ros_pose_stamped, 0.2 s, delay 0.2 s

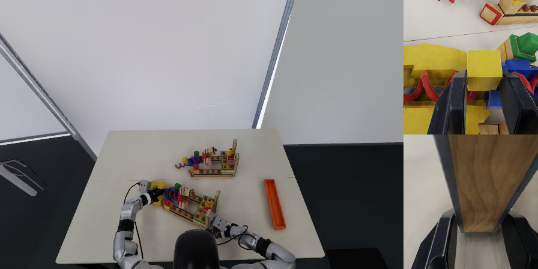R 244 -53 26, 39 77 -50, 89 -45 1, 31. L 410 180 89, 66 -58 -47, -43 -81 40, 24. Camera -64 -9 1015, 67 -3 -74, -4 -100 0
right_pose: {position: {x: 0.2442, y: -0.0529, z: 0.0259}, orientation: {x: -0.738, y: -0.455, z: -0.426, w: 0.258}}
right_gripper: {position: 0.0312}
left_pose: {position: {x: 0.4099, y: 0.1801, z: 0.0886}, orientation: {x: 0.851, y: -0.110, z: 0.426, w: 0.287}}
left_gripper: {position: 0.0239}

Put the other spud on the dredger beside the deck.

right_pose: {position: {x: 0.2440, y: -0.0536, z: 0.0254}, orientation: {x: -0.740, y: -0.455, z: -0.425, w: 0.256}}
right_gripper: {position: 0.0499}
left_pose: {position: {x: 0.4097, y: 0.1804, z: 0.0850}, orientation: {x: 0.850, y: -0.100, z: 0.419, w: 0.304}}
left_gripper: {position: 0.0092}
